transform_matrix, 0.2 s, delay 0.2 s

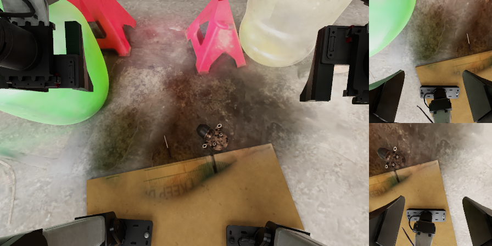R 268 -237 326, 46 2 -89, -1 -100 -3, 87. L 277 245 318, 44 -1 -90, 2 -100 2, 87. Camera 78 1 629, 38 4 -92, 5 -100 -2
right matrix: 0.887 -0.009 0.462 0.268 -0.020 -1.000 0.019 -0.237 0.462 -0.026 -0.887 0.326; gripper: 0.087
left matrix: 0.897 0.022 0.442 0.277 0.028 -1.000 -0.009 0.245 0.442 0.020 -0.897 0.318; gripper: 0.087

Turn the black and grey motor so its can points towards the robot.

left matrix: 0.889 -0.282 0.359 0.280 -0.255 -0.959 -0.123 0.207 0.379 0.017 -0.925 0.284
